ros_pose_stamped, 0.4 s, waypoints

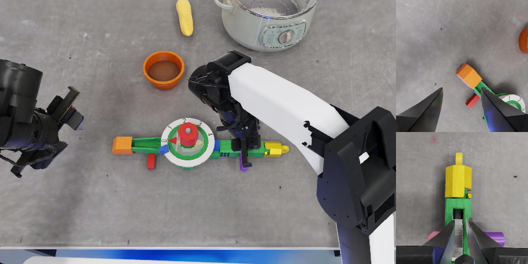R 320 -119 56, 0 -38 -92, -100 -2 1, 12. L 272 233 163, 41 -13 -90, 71 -58 40, 40. Camera 4 -1 706, 46 0 -89, 3 -100 2
right_pose: {position: {x: 0.3203, y: -0.1188, z: 0.0561}, orientation: {x: 0.701, y: -0.686, z: 0.137, w: 0.139}}
right_gripper: {position: 0.0115}
left_pose: {position: {x: 0.2720, y: 0.2332, z: 0.1625}, orientation: {x: 0.875, y: 0.431, z: 0.157, w: 0.153}}
left_gripper: {position: 0.0403}

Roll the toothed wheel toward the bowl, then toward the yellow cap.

right_pose: {position: {x: 0.3218, y: -0.1266, z: 0.0643}, orientation: {x: 0.704, y: -0.684, z: 0.135, w: 0.134}}
right_gripper: {position: 0.0101}
left_pose: {position: {x: 0.2719, y: 0.2332, z: 0.1622}, orientation: {x: 0.875, y: 0.431, z: 0.157, w: 0.153}}
left_gripper: {position: 0.0411}
